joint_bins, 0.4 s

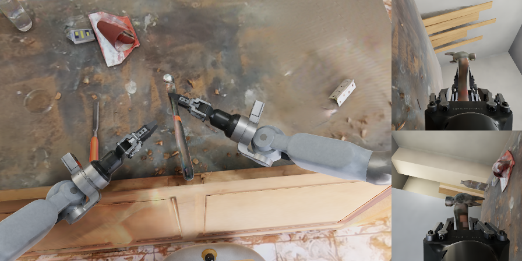R joints -16 54 -66 85 136 6 -34, 532 80 170, 52 85 9, 22 -3 -97, 31. L joints 43 -22 45 -93 -130 4 49, 458 137 154, 60 -79 7, -20 -6 98, 59. Camera 106 58 973, 37 -4 -93, -10 -100 0

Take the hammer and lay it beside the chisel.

124 131 131 127 132 130 124 0 129 122 128 132 127 129 134 151
